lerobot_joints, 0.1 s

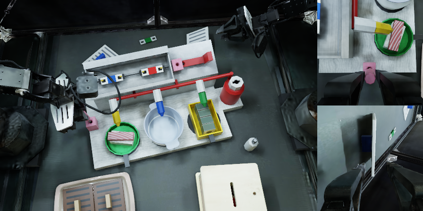R joints -78 15 39 82 55 132, 316 -218 73, 5 84 -54, 2 54 84, 30. L joints 3 -30 53 3 45 -11, 21 225 122, 5 -35 -93, -98 -18 2, 16. Camera -283 18 805, 42 0 -91, -5 -100 -2
{"right_j1.pos": -78.5, "right_j2.pos": 14.7, "right_j3.pos": 39.5, "right_j4.pos": 82.3, "right_j5.pos": 55.4, "right_j6.pos": 132.0, "right_grip.pos": 48, "left_j1.pos": 2.5, "left_j2.pos": -29.5, "left_j3.pos": 52.7, "left_j4.pos": 3.4, "left_j5.pos": 45.5, "left_j6.pos": -10.5, "left_grip.pos": 26}

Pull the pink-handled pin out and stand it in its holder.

{"right_j1.pos": -77.5, "right_j2.pos": 14.6, "right_j3.pos": 40.7, "right_j4.pos": 85.7, "right_j5.pos": 54.5, "right_j6.pos": 131.3, "right_grip.pos": 48, "left_j1.pos": 2.5, "left_j2.pos": -29.5, "left_j3.pos": 52.7, "left_j4.pos": 3.4, "left_j5.pos": 45.5, "left_j6.pos": -10.5, "left_grip.pos": 0}
